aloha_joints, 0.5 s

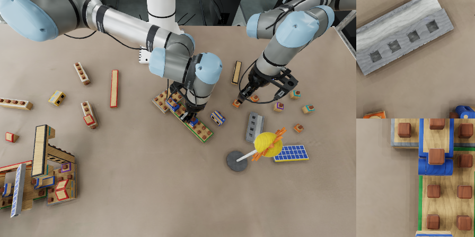R joints 29 -19 53 -86 108 -153, 501 110 70, 0 -1 -100, -65 76 0, 32. L joints -46 -108 -110 -88 -121 -94, 457 322 151, 1 -1 -100, 63 -78 1, 43. Camera 800 5 697, -43 7 -90, 6 100 5
[-0.797, -1.889, -1.925, -1.532, -2.109, -1.632, 0.49, 0.508, -0.331, 0.925, -1.500, 1.889, -2.673, 0.36]

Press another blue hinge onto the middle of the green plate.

[-0.797, -1.889, -1.925, -1.531, -2.109, -1.632, 0.48, 0.503, -0.332, 0.902, -1.468, 1.884, -2.647, 0.00]
